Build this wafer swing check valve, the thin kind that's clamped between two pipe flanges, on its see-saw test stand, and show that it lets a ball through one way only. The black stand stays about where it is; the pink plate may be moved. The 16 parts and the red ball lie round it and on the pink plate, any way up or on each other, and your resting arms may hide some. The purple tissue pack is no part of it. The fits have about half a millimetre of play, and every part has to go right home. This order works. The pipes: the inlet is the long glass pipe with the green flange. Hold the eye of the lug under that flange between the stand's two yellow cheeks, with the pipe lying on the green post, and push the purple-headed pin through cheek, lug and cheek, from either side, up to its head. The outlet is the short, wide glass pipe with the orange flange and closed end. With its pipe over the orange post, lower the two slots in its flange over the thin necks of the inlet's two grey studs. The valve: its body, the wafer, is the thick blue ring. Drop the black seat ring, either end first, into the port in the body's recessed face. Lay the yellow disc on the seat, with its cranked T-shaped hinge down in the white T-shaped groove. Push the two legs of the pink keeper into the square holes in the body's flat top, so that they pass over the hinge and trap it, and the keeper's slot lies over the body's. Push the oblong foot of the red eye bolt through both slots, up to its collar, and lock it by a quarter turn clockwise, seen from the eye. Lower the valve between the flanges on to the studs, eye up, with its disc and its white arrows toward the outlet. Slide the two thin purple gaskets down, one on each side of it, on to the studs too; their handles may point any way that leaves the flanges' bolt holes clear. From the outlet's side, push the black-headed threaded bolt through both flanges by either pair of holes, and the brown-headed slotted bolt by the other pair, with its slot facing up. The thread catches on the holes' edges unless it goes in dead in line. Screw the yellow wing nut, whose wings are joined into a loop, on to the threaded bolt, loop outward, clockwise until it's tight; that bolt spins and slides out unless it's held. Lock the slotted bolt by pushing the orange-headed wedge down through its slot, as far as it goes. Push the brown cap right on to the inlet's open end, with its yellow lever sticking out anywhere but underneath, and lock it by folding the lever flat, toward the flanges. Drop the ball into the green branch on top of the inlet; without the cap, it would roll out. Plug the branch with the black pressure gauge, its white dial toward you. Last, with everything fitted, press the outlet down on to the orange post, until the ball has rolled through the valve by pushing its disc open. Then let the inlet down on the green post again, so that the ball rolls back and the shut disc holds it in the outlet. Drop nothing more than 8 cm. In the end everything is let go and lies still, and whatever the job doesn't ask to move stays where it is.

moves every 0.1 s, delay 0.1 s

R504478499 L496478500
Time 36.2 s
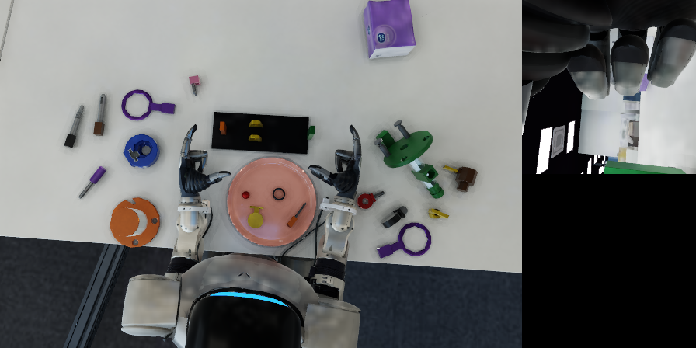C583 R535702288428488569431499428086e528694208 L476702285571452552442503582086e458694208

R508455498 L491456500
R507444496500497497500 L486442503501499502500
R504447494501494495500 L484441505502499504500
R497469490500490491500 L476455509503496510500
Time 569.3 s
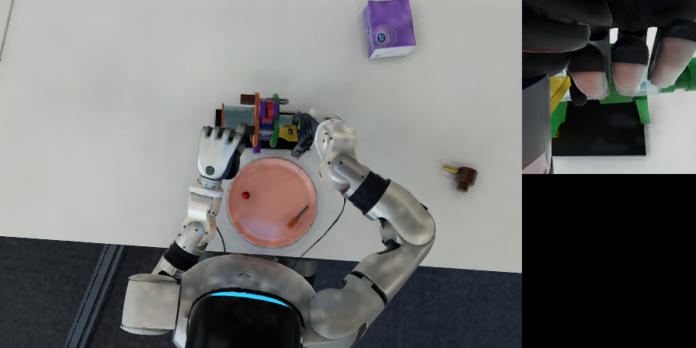C583 R516697292465585461498457410051e556658247 L491693292566551555502426567017e452695217

R497485511543503499500
R498483512544503499500
R498480513545502499500
R498477514547502499500
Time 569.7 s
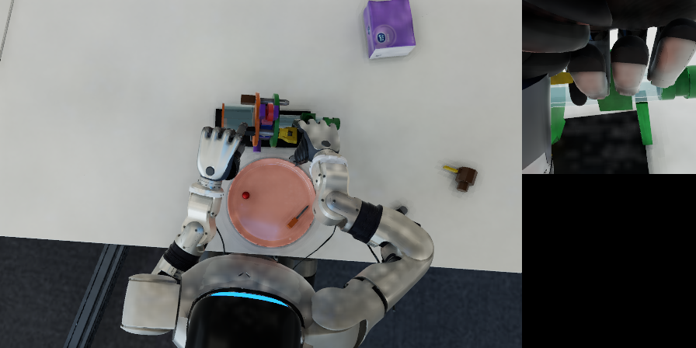C583 R516699290466594496493493400051e558667239 L491693292567551554503425566017e452695217

R497476514547501498500
R495474513548500498500 L498500501
R493472512548499498500 L496499502
R490469512548498499500 L495497504
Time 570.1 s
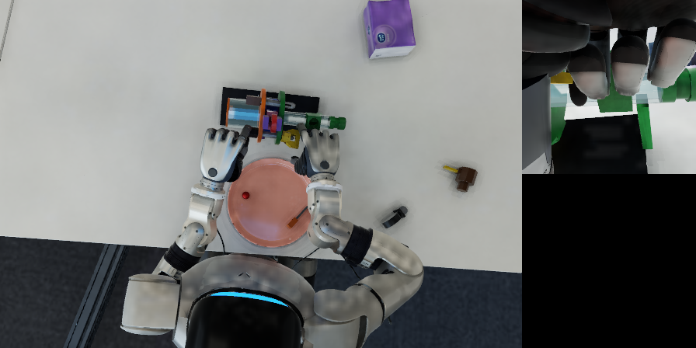C583 R518702291472588537488535407050e557677229 L493694290568553551505427569014e452695217

R489466512547498499481 L495494505503497499490
R488463511547498499481 L496491505504498499500
R493468509534499500491 L499493502503500499500
R500487503514500500500 L499495501
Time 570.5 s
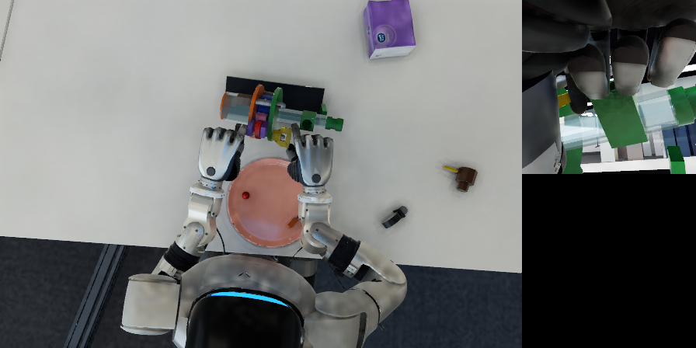C583 R515696293473564572490572432035e553683225 L491694292566553553503427568000e452695217

R499489501507499501500 L500496501
R499489501505499501500 L500498501
R499490501504500501500
R498490501504499501500
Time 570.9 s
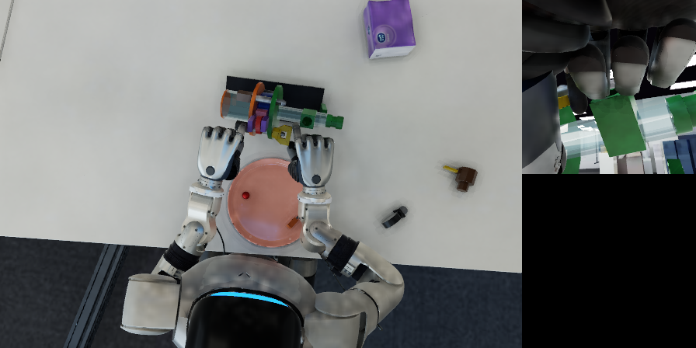C583 R515695293473562573490574434035e552684224 L491693292566552554503426567000e452695217

R498492500504499501500
R498495500
R500497500
R501498501
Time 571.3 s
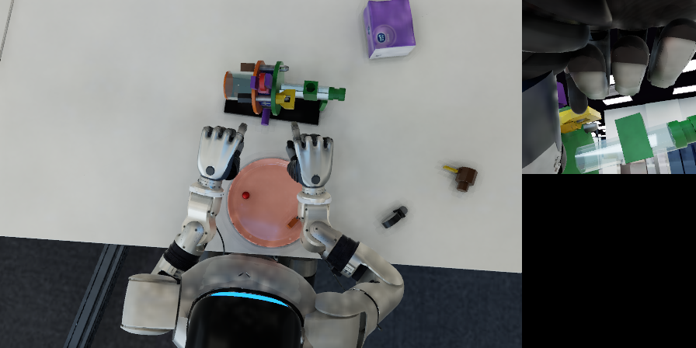C583 R514693293471560575490576436035e552684224 L491693292567551554503426567000e452695217

R502498501
R502500501
hold
hold
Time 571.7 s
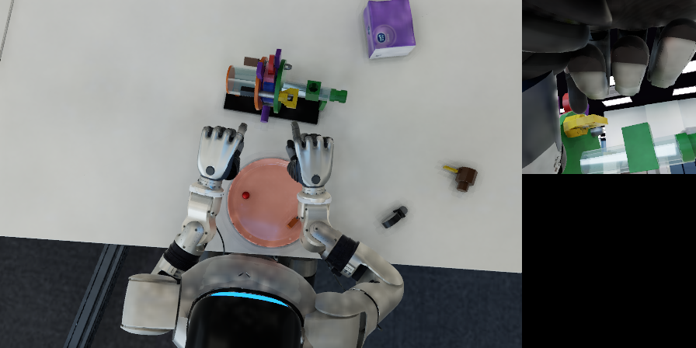C583 R514693293471559575490576436035e552684224 L491693292567551554503426567000e452695217

hold
hold
hold
hold
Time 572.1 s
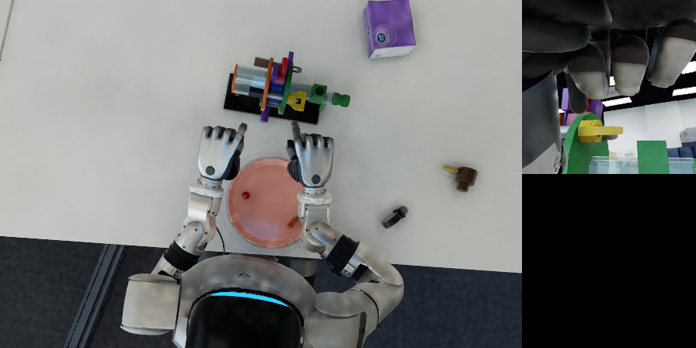C583 R514693293472559575490576436035e553683224 L491693292567551554503426567000e451695218

hold
R513495507495500498500 L489494506496501499500
R525490513491500496500 L479487513491503499500
R531487517488500496500 L471482517489503498500
R530489519486501496500 L472483519487503497514
R531492522484502495500 L472486521484504496509
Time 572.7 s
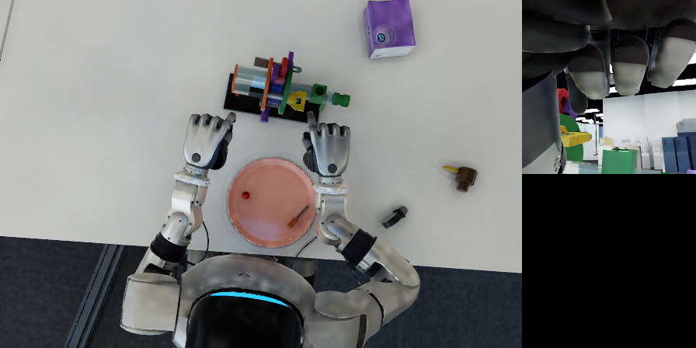C583 R523690298477568570495571429035e558678226 L485689296569556546505433574001e447694223

R524495517486502497500 L478490518487503496505
R525499517484503497500 L480494519486503496516
R527500519482504496500 L481497522483503496516
R530501521480506495500 L482499526481504496540
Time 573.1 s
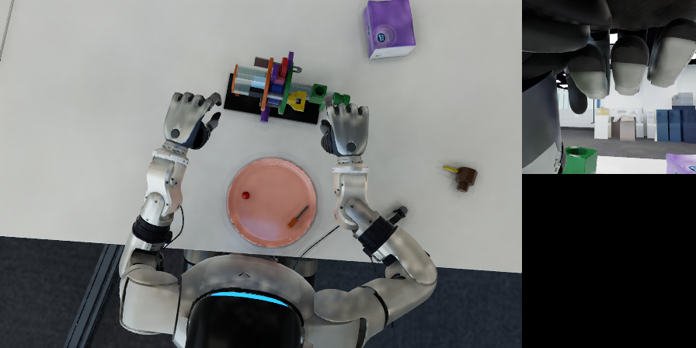C583 R531688305482580557497558418035e562670230 L479686303573560532507446584016e442691232

R527504519478507496500 L484502526479504495539
R521508514478507498500 L490508525479505495533
R518510512478508498500 L494510525479505495517
R512513509478509499500 L501516525479505495507
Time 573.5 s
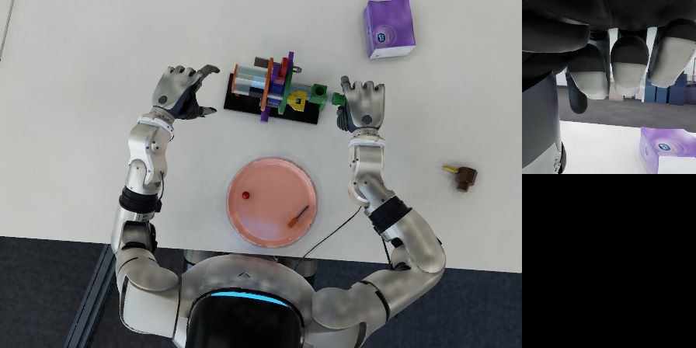C583 R540689312490593535493534406035e561663238 L476687313578562510512470594066e441684245

R506513507479508500500 L504517523480504496500
R505510503485507501500 L504515515486503497500
R502509502489506501500 L506513509490502498500
R499507501492504501500 L508510507493502498500
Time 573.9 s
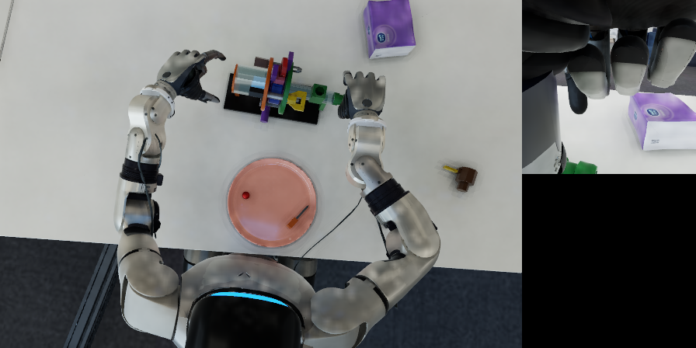C583 R540693314493598518488517402035e559661243 L477692318579561496515486598067e443680253

R496505502493503501500 L509507508494502498500
R499504502495504501500 L507505507495501498500
R498502502496503501500 L506503506497501498500
R499502502496503501500 L505501506498501498500
